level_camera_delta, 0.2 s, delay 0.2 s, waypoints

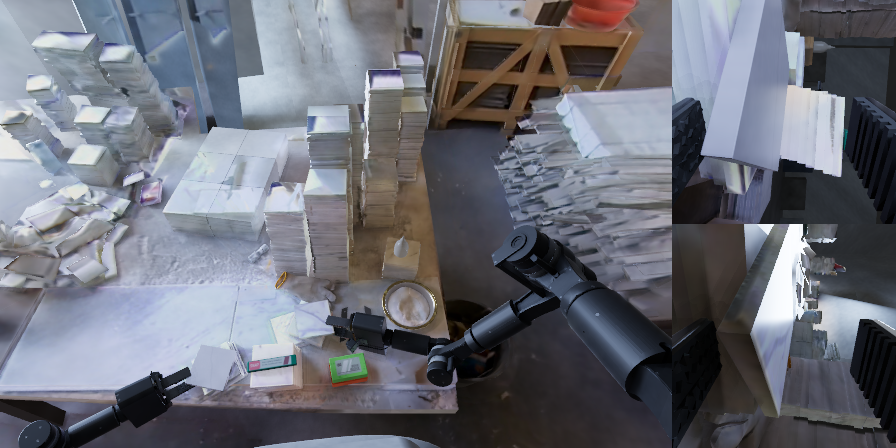R -31 959 433, -95 15 29, -15 -99 4, 55. L -390 964 301, 83 15 54, 12 -99 9, 57. Camera 1029, -2 78 63, 100 3 0

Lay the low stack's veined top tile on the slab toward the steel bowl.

R492501501499500501501 L470488481500501500501
